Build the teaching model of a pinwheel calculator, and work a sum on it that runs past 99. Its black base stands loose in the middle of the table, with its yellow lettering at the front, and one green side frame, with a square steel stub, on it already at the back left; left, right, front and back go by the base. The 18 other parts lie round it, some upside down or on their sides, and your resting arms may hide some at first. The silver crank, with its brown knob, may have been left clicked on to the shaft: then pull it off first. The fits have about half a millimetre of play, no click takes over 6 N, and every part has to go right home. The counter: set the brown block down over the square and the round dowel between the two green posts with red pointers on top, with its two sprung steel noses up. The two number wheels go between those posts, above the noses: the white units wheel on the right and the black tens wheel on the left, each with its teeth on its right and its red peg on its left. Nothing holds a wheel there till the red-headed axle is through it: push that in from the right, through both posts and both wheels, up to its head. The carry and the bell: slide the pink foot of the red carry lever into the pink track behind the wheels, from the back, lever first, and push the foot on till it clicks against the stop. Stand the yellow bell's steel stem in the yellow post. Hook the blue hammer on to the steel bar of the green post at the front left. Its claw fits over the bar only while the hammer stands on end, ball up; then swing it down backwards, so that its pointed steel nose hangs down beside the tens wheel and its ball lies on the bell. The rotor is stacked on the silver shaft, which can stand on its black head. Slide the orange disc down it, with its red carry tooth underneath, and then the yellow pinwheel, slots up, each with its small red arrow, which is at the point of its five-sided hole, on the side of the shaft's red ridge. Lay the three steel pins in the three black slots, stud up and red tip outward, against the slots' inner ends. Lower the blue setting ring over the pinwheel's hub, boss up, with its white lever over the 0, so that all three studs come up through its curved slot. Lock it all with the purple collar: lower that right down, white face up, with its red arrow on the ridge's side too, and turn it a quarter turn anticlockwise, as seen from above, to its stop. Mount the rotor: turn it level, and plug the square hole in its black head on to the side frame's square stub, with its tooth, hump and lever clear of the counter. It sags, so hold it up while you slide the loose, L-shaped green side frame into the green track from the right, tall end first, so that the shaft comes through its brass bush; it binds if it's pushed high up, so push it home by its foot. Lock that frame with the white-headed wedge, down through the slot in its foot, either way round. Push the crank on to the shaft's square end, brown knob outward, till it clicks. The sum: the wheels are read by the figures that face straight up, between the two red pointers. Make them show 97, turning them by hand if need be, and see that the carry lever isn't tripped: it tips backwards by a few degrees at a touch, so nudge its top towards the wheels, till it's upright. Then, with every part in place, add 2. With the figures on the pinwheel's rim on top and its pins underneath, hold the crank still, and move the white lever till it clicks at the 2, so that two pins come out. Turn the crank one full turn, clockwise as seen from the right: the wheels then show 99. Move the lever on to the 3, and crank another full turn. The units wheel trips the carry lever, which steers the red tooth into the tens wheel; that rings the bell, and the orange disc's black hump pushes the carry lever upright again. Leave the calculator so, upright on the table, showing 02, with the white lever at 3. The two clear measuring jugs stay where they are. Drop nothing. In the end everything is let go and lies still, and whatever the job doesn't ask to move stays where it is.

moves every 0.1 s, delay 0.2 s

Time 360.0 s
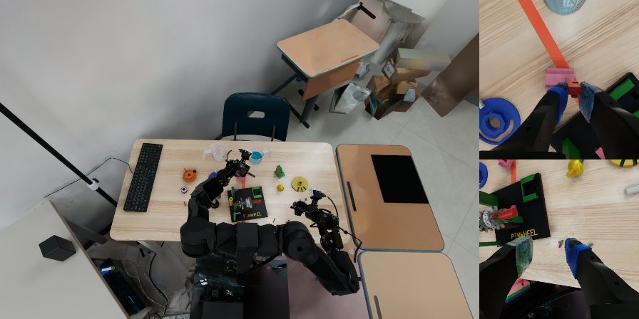C560 R565766347466575557590543496028e584719262 L514785398527586543583501444010e463729336

L501492477500519499492
L501494476499518500492
L501493477500518500492
L501492477500519499492
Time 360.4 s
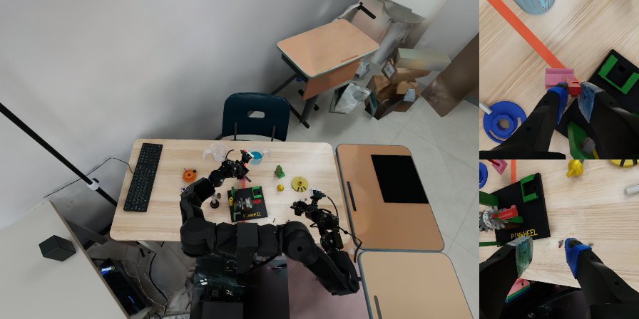C560 R565766347466575557590543496028e584719262 L513780390537586537569502427010e455728335

L500493477499519499492
L500493477499518500492
L500493477500518500492
L501494478500518499492
